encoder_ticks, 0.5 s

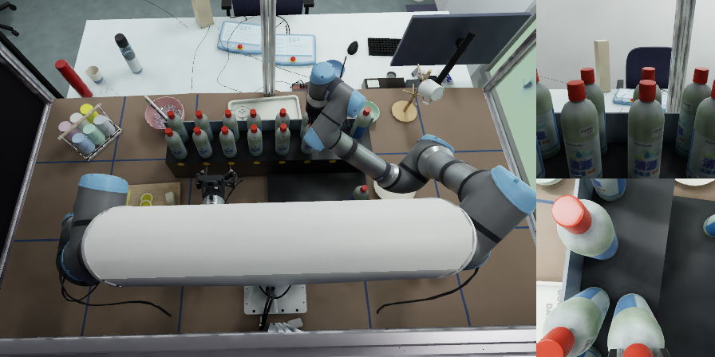R joints 55 -36 105 -129 124 128, 541 -167 374, -1 0 -100, -99 -11 0, 39. L joints -3 -101 -137 -82 -21 -85, 394 206 340, 94 -1 -35, -1 -100 0, 87. Camera -149 16 1496, 39 0 -92, -3 -100 -1
2674,1640,3240,576,3458,3505,39,2014,898,488,1111,1806,1084,87

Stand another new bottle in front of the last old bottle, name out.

2667,1631,3237,593,3454,3513,0,2014,898,488,1111,1806,1084,88
